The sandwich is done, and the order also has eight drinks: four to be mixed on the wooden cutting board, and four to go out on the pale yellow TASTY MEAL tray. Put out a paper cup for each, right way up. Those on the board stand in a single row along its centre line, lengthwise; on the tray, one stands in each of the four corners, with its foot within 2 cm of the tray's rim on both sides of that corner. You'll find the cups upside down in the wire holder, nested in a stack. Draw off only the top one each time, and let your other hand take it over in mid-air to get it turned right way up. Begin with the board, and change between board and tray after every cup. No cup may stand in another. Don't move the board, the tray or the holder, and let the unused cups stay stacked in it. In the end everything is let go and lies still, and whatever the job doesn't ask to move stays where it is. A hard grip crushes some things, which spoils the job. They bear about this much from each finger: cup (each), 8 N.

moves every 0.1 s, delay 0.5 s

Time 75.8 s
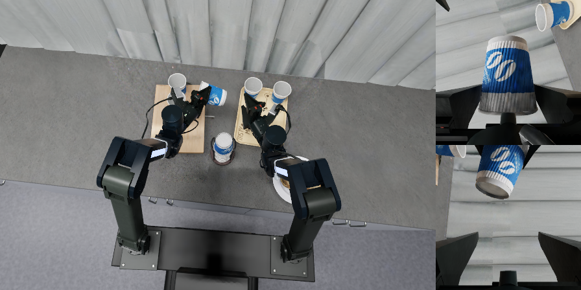C571 R525688354457501590499400501083 L492692363557514581467594506072

R499500497 L461535492508505543500
R500500498 L469537495507504534500
R500500498 L482537499504503520500
R500500498 L491534503503501510500
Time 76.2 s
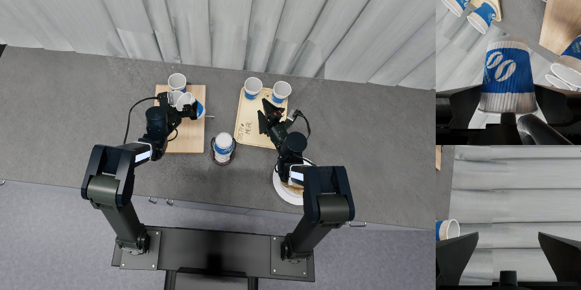C571 R538687350458501591500400500083 L474705359547539579419555521072

R500501498 L496524505503500503500
L498517506
L499509506
L498507504
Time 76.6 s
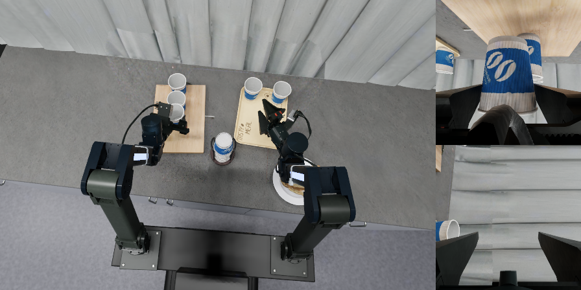C571 R538687349457500590500400500083 L460722355528552581405505530072

L498503503
L499501502
hold
hold
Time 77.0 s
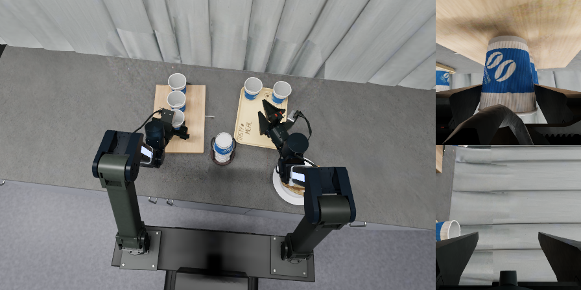C571 R538687349456501590500400501083 L459731356527552581405502531072

hold
hold
hold
hold
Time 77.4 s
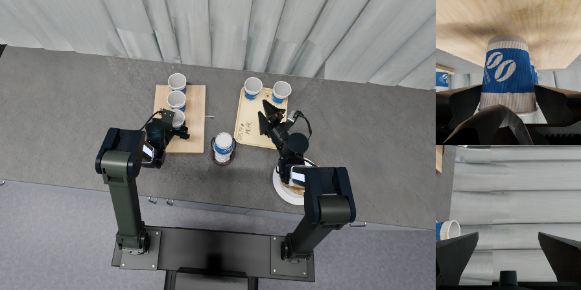C571 R538687349456501590500400501083 L459732357527550582405501531072

hold
hold
L499501500499500500512
L499501499499500500512
L500500500500500500507
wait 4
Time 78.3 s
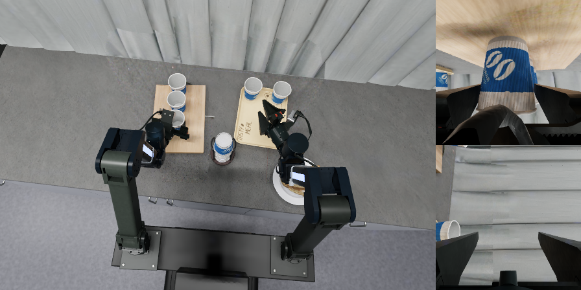C571 R538687349456501590500400501083 L459732357527551582405501530079

hold
L499495494
L497489487
L496476473501502500500
L495466462501504500500
L511462456500513500500
L526463455499520500500
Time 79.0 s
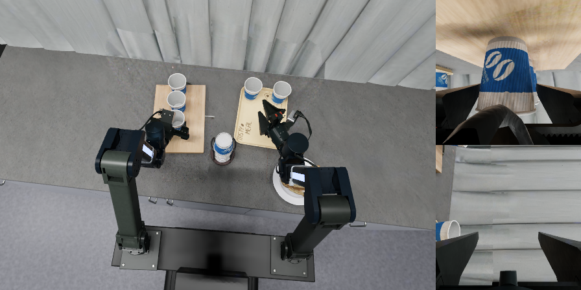C571 R538687349456501590500400501083 L459732356527551582405501530082

L545467454498530500500
L556470453498536501500
L561472453498539501500
L560473455498538501500
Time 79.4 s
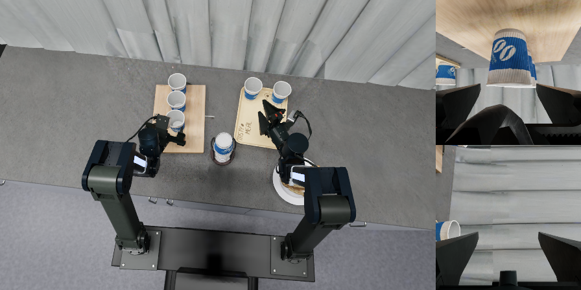C571 R538687349456501590500400501083 L457722346529549582406501533082

L555479468498533501500
L550488480498527501500
L535497492499517501500
L523501499499511500500
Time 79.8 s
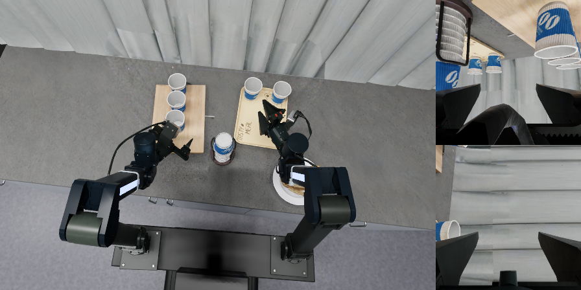C571 R538687349456501590500400501083 L476706328561549562428501570082

L511501501499505500500
L505499499
L502498498
L502498499
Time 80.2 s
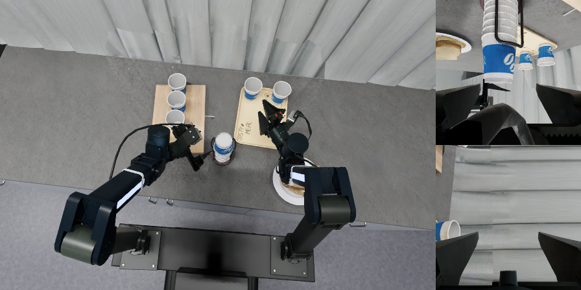C571 R538687349456501590500400501083 L493700320577550539454501589082

L502498499
L502498499
L502498498
L501499499
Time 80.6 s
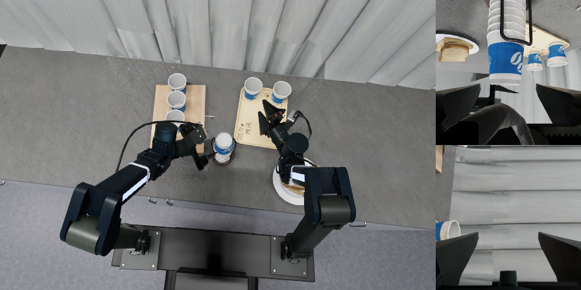C571 R538687349456501590500400501083 L496701320579551534459502591082

hold
hold
hold
hold
L507504503501500500495
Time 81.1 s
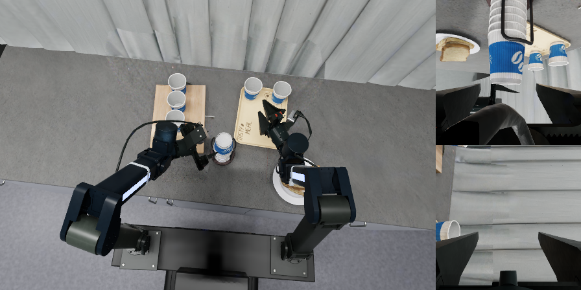C571 R538687349456501590500400501083 L497701320579551533460502592082

L514509505500500499495
L521514510501499500495
L524516514501498500495
L521513514501498500495
L515509512501498500495
L507504508501498500495
